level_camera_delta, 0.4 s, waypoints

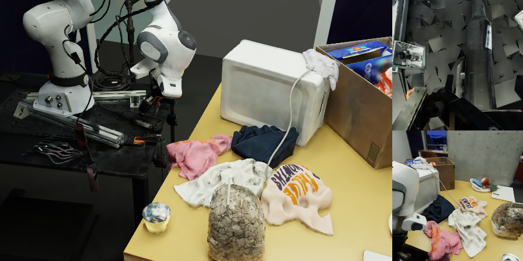R -161 761 1234, -43 88 22, 43 -2 90, 78. Camera 876, 1 57 82, 100 -2 0

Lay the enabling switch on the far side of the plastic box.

R480547505498501500501
